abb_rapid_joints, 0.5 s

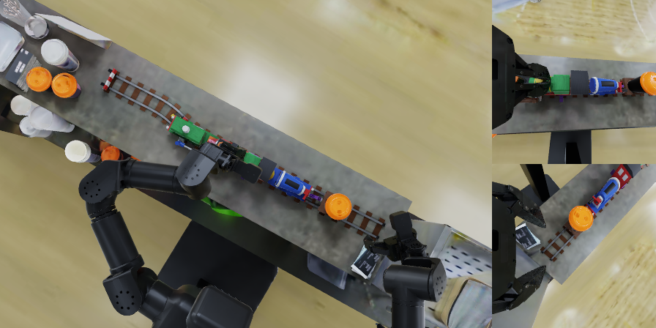R joints -137 -53 130 -90 -70 62 46, 515 -341 161, 18 19 -97, 74 -67 0, 94. L joints -107 55 -90 -120 29 67 -62, 485 180 146, 22 -20 -95, -97 -7 -21, 2. Camera 389 102 1438, 6 4 -100, 52 -85 0
T_ROB_R: MoveAbsJ [-137.0,-52.7,130.4,-90.3,-70.4,61.6,46.3], vmax, fine, tool0;
T_ROB_R: g_MoveTo 93.6;
T_ROB_L: MoveAbsJ [-106.6,54.6,-89.9,-120.0,28.8,66.8,-62.3], vmax, fine, tool0;
T_ROB_L: g_MoveTo 2.1;

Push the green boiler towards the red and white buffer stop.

T_ROB_R: g_MoveTo 94.6;
T_ROB_L: MoveAbsJ [-107.9,59.8,-92.1,-120.6,26.5,62.4,-65.0], vmax, fine, tool0;
T_ROB_L: g_MoveTo 1.8;
